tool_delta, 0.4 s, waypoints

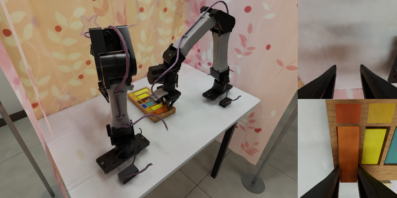R 88 563 717, -3 100 -3, -59 1 81, 28. L -156 489 640, 0 100 -3, 59 -3 -81, 42. Camera 608, 0 59 81, 100 0 0

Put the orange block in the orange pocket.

R500500501500501500515 L499500500500500499501
